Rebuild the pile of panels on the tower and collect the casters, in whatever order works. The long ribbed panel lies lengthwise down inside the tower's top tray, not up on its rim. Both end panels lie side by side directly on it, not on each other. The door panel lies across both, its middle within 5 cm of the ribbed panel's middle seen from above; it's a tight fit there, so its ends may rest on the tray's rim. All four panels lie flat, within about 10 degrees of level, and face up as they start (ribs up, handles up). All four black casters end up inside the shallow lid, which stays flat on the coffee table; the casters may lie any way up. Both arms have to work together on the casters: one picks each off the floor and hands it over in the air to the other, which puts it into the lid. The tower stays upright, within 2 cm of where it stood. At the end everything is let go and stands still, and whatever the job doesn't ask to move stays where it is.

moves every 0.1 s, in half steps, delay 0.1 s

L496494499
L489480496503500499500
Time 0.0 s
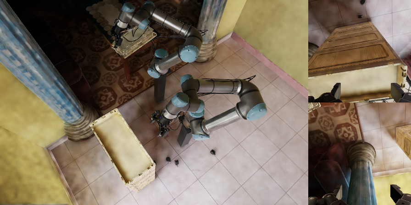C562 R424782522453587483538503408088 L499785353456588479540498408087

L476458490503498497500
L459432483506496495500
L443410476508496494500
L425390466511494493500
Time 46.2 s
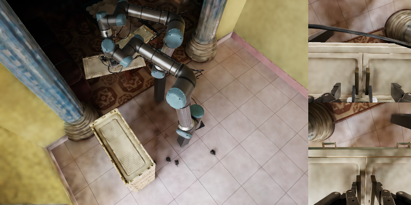C562 R424797501511590459596500527037 L428784487489591541404500473087

L495598549
L495586542
L497562529
L499536516
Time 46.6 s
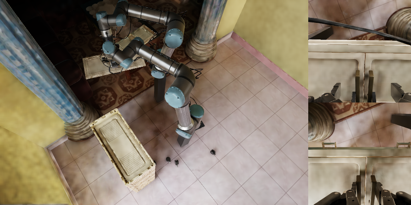C562 R424797501511590459596500527037 L427795493489591541404501473087

L500518508
L499508502
hold
hold
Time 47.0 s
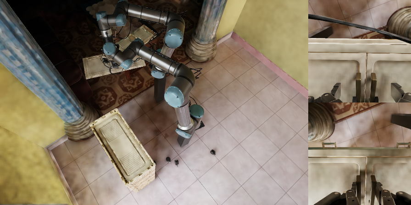C562 R424797501511590459596500527037 L427796493489591541404501473087

hold
L498498499500500500460
L498498499500500500460
L500498500500500500460
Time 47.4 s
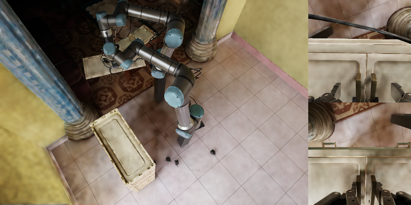C562 R424797501511590459596500527037 L427796493489591541404501473081

hold
L501496498499500502460
L501496498499500502460
L500496500499500502460
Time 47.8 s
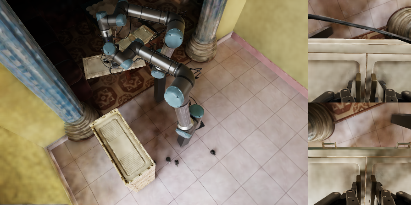C562 R424797501511590459596500527037 L427797493489591540404500473047

L500496500500500500460
L500496500500500500463
L500496500500500500463
L500496500500500500463
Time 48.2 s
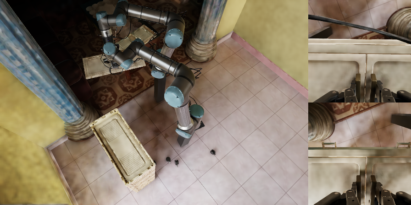C562 R424797501511590459596500527037 L427797493489591540404500473037

R499500502500500500523 L500496500
R499498502500500500523 L500496500
R499498502500500500523 L500496500
R499498502500500500523 L500496500
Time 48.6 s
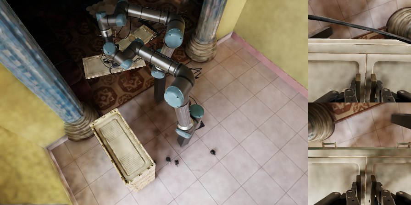C562 R424797501511590459596500527037 L427797493489591540404500473037

R497482510501500498521
R495466515501500498505
R493438529501500498485
R490416539500500500485
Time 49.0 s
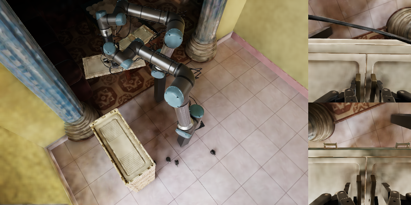C562 R424794502511590459596500527059 L427796493489591540404500473037

R489412541500500500469
R489414541500500500469
R493438529500500500478
R496460520500500500484
